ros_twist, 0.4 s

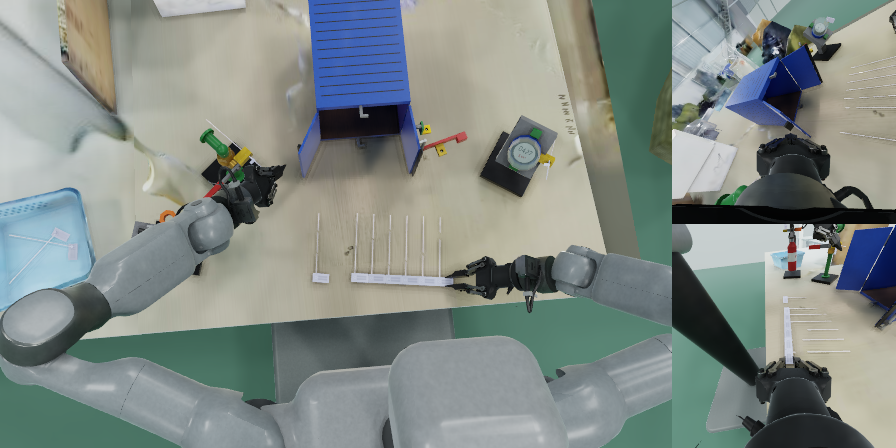R 257 -181 14, 6 72 -69, 99 -13 -5, 19. L 522 169 149, 58 -50 -64, -81 -24 -54, 0. Camera 109 85 1492, 20 -1 -98, -8 -100 0

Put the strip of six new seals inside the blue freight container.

right_twist: {linear: {x: 0.003, y: 0.002, z: 0.034}, angular: {x: 0.01, y: 0.01, z: -0.01}}
right_gripper: {position: 0.000}
left_twist: {linear: {x: 0.000, y: 0.000, z: 0.000}, angular: {x: 0.00, y: 0.00, z: 0.00}}
left_gripper: {position: 0.000}
